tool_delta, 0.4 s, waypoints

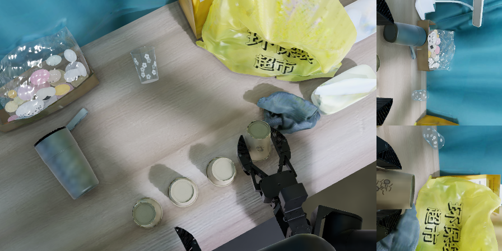R 159 1043 152, -31 23 92, 95 1 31, 63. L -79 921 -69, -45 25 86, 89 0 46, 105. Camera 1099, 0 99 17, 100 0 0

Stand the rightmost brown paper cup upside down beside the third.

R475503479499499499496 L500500500500500500500
